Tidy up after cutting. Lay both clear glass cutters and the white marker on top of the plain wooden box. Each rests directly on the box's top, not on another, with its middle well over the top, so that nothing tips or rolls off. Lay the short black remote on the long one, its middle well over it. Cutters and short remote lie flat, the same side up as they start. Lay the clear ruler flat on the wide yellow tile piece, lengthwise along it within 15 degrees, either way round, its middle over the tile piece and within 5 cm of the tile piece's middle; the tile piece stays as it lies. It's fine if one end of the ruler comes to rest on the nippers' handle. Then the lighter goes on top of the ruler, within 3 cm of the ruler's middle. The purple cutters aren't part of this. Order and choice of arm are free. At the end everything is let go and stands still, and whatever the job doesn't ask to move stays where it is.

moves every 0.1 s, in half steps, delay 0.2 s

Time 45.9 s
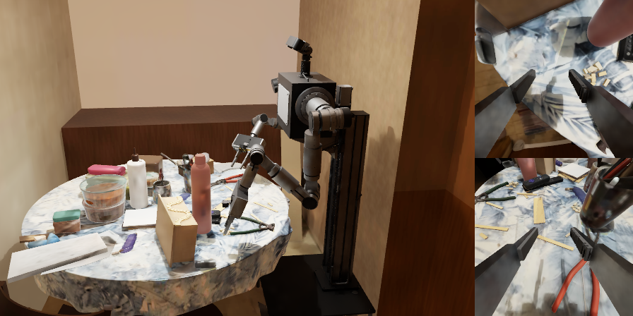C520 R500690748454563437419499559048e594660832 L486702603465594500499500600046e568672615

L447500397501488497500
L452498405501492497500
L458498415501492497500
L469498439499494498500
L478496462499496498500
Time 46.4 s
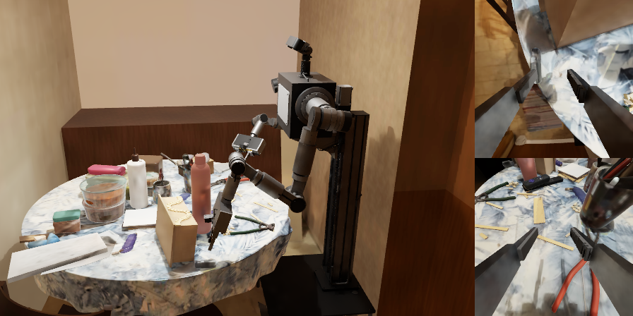C520 R500690748454563437419499559048e594660832 L475703580468595498491499600045e556668602

L491498482
L498498497
hold
hold
L502518499
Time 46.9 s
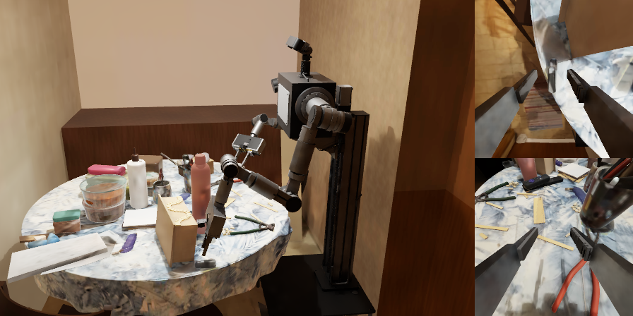C520 R500690748454563437419499559048e594660832 L472702575469595497489500599044e552665598

L504536500
L506554501
L504566502
L504550502
L503532501
L500516500501498502460
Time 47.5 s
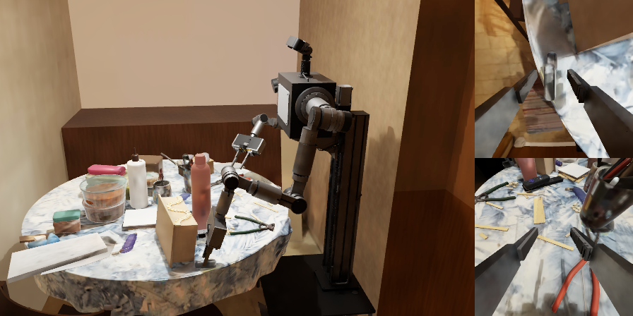C520 R500690748454563437419499559048e594660832 L473715575469595497489499599044e557668600

L500504500501498502460
L501502502500500500467
L500500500500500500480
L500500500500500500483
L500500500500500500483
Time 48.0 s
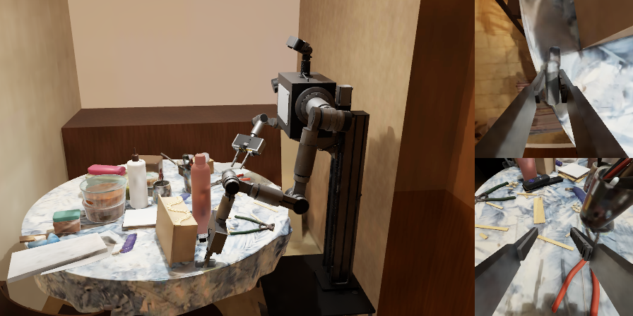C520 R500690748454563437419499559048e594660832 L473717575468595497489499599018e558668600

L500500500500500500483
L500486500
L500472500
L506456501
L512444504
L513456506
L510472505
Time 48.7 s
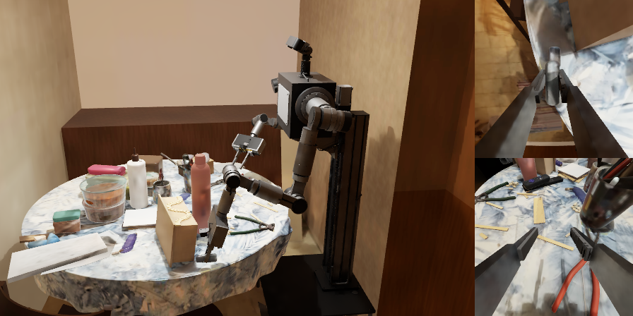C520 R500690748454563437419499559048e594660832 L475708576468595497488499599018e557668600

L507488503
hold
hold
hold
L509500518500510500490
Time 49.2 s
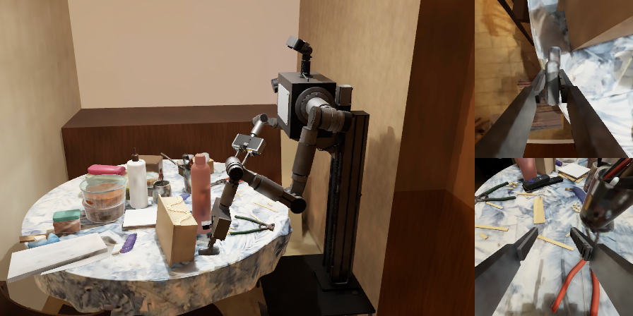C520 R500690748454563437419499559048e594660832 L476705576468595497488499599018e557668600

L521500537499518498490
L537502566501532497490
L550500591501544497490
L560500602500550496490
L561500608500554496490
L560500611498554497490
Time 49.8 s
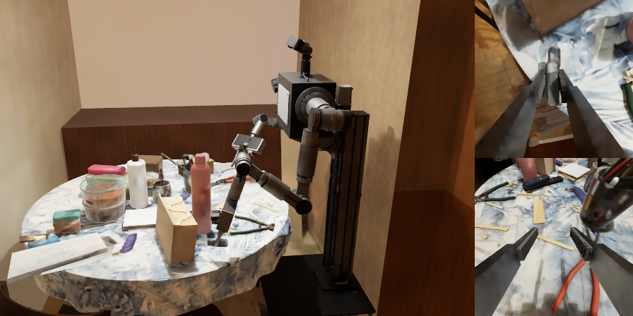C520 R500690748454563437419499559048e594660832 L486704595471595507522500598018e563670603

L559500612499554498490
L554500615501556497490
L548502617498558497490
L534502618499558498490
L526500621500558500490
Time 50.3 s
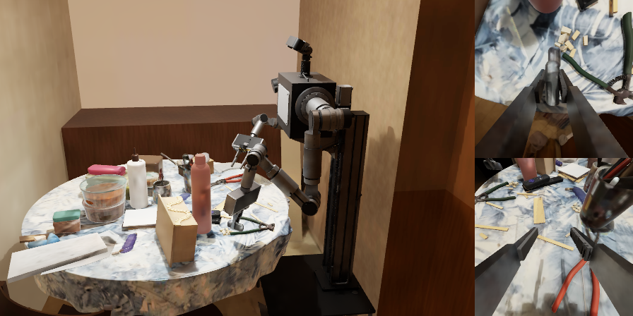C520 R500690748454563437419499559048e594660832 L501704628480596519570500572018e569672607

L516502620500558500490
L507502621500560500490
L496502621500560500490
L486502620503558501490
L472502621503558501490
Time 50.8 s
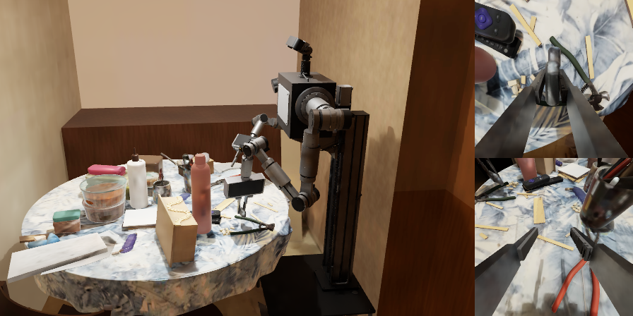C520 R500690748454563437419499559048e594660832 L505705660494596526597500523018e558670614

L464502619503558501490
L455502616503556501490e408444549
L447502614504554500490
L447502604504550500490
L449500596504544500490
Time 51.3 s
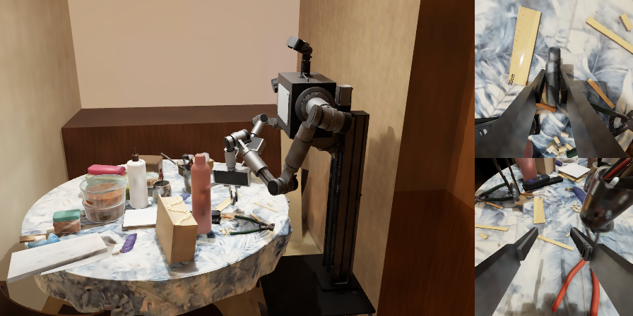C520 R500690748454563437419499559048e594660832 L496707692510596527595499467018e538658627

L460498568503530501490
L474496545503518501490
L487498520500510500490
L497496507
hold
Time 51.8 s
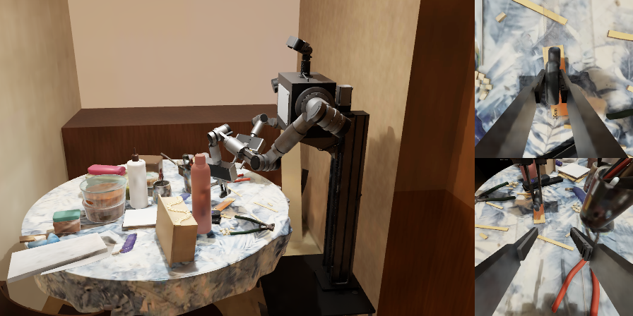C520 R500690748454563437419499559048e594660832 L487708708517595525583500444018e524643640

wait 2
L501512494
L504524491500498500490
L503532493
L502534496
L501526497
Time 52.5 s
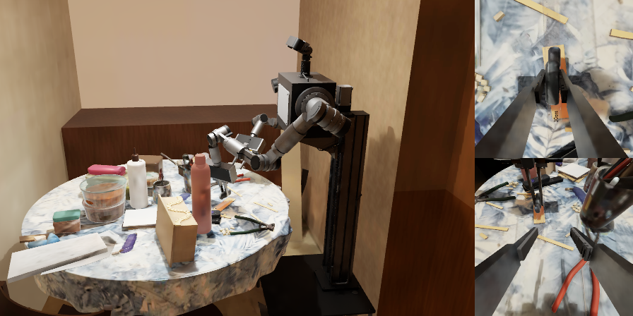C520 R500690748454563437419499559048e594660832 L488711708517595526583500444018e525643640

L500518500
L500510500
hold
hold
hold
